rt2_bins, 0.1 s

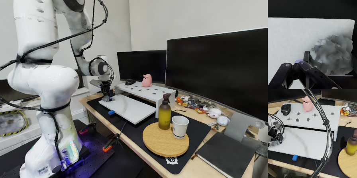R 429 185 66, 2 2 -100, 17 98 3, 75. Camera -139 -500 449, 76 56 -33, 58 -81 -5

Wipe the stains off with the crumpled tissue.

0 129 133 128 128 128 128 152
